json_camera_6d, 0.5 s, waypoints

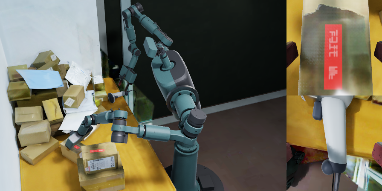R -153 -64 2339, -39 87 30, -52 -48 71, 86. L -392 278 1803, -40 54 74, 59 -46 66, 86. Base. Head 0 72. Camera 1350, 0 -83 -56
{"right": {"position": [-0.153, -0.064, 2.339], "rotation": [-0.760, -0.121, -0.638, -0.517, -0.482, 0.707], "gripper": 0.086}, "left": {"position": [-0.392, 0.278, 1.803], "rotation": [-0.699, -0.702, 0.134, 0.590, -0.461, 0.663], "gripper": 0.086}, "base": [0.000, 0.000, 0.000], "head": [0.002, 1.258]}

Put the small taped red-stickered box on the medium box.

{"right": {"position": [-0.153, -0.064, 2.339], "rotation": [-0.761, -0.120, -0.637, -0.516, -0.483, 0.708], "gripper": 0.086}, "left": {"position": [-0.393, 0.302, 1.821], "rotation": [-0.703, -0.699, 0.132, 0.587, -0.465, 0.663], "gripper": 0.086}, "base": [0.000, 0.000, 0.000], "head": [0.001, 1.260]}
